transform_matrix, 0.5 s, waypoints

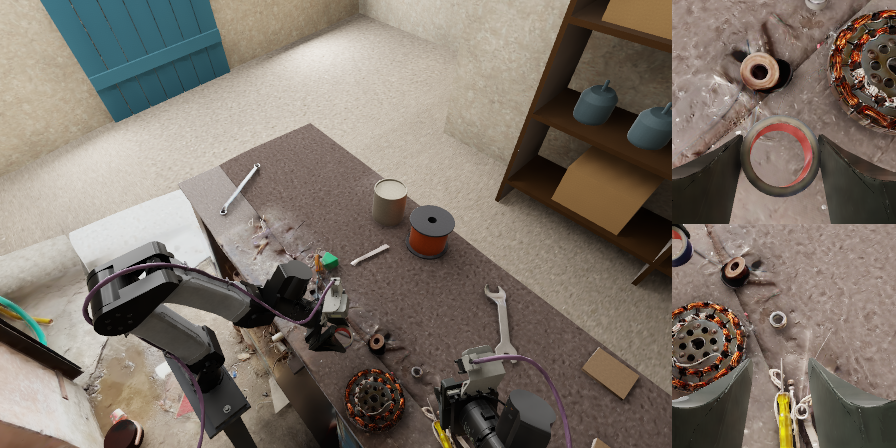R 325 -66 139, 44 80 -42, 88 -48 0, 41. L 281 172 44, 58 -68 -44, -76 -65 1, 55. Camera -4 -133 845, 45 53 -72, 76 -65 0
right matrix: 0.202 0.877 0.436 0.325 0.363 -0.481 0.798 -0.066 0.910 -0.003 -0.415 0.139; gripper: 0.041
left matrix: 0.293 -0.757 0.584 0.281 -0.325 -0.653 -0.684 0.172 0.899 0.010 -0.437 0.044; gripper: 0.055

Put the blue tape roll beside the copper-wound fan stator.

right matrix: 0.201 0.877 0.436 0.325 0.361 -0.480 0.799 -0.066 0.911 -0.003 -0.413 0.140; gripper: 0.042
left matrix: 0.282 -0.763 0.582 0.265 -0.321 -0.647 -0.692 0.156 0.904 0.008 -0.427 0.024; gripper: 0.033
